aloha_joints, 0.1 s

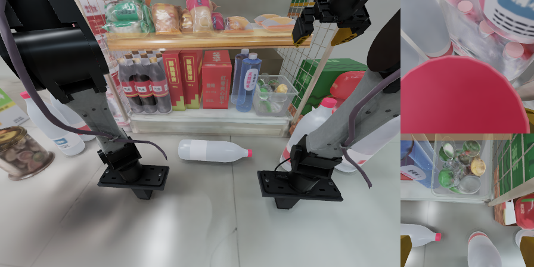R joints -12 76 99 -83 -6 -11, 275 -290 450, 51 1 -86, 2 -100 0, 94. L joints 44 71 52 -28 0 0, 247 495 300, 48 48 -73, 70 -71 -1, 74. Camera -246 1 549, 74 9 -67, 8 -100 -4
[0.770, 1.231, 0.901, -0.495, -0.006, 0.001, 0.78, -0.209, 1.324, 1.723, -1.449, -0.108, -0.198, 1.00]

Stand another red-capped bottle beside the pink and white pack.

[0.821, 1.386, 1.040, -0.476, 0.001, 0.003, 0.36, -0.209, 1.324, 1.723, -1.449, -0.108, -0.198, 1.00]
